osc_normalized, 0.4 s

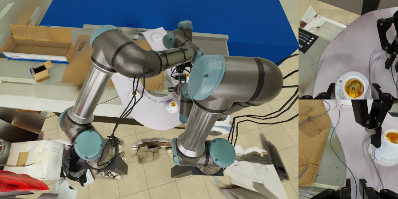R 416 -132 25, 54 6 -84, 10 -99 0, 19. L 506 -193 54, -41 -19 -89, -42 91 0, 66. Camera -144 39 942, 46 0 -89, 5 -100 2

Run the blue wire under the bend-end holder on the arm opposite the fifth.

[0.003, 0.001, 0.001, 0.000, 0.000, 0.000, 1.00, -0.005, -0.001, 0.002, 0.000, 0.000, 0.000, 0.62]
